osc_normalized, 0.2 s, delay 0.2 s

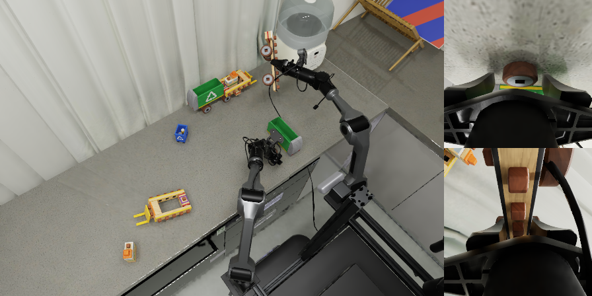R 589 -320 306, 93 38 -2, -20 54 82, 31. L 348 -153 23, 2 -61 -80, 100 5 -1, 72. Camera -135 486 1302, 43 -30 -85, -58 -81 0

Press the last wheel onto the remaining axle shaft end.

[0.000, 0.000, 0.000, 0.000, 0.000, 0.000, 1.00, -0.004, -0.003, 0.000, -0.008, 0.009, 0.002, -0.70]
